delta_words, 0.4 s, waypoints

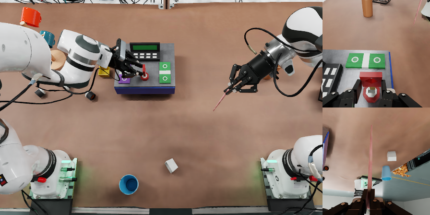R 242 714 336, -67 63 -38, 50 1 -87, 7. L -102 847 509, 77 64 1, 1 0 -100, 37. Camera 1033, -1 93 36, 100 1 0

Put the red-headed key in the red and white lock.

R right 0 tipaway 0 close 7 L left 2 down 3 away 3 tipaway 1 cw 1 tipleft 1 close 37
